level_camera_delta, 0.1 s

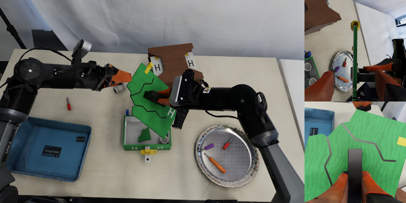R 39 527 287, -78 55 31, 25 -19 95, 14. L -73 488 324, 84 47 27, 54 -79 -28, 45. Camera 878, 2 89 46, 100 -2 0

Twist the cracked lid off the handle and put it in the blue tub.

R500502499499500500486 L499497500501500500501
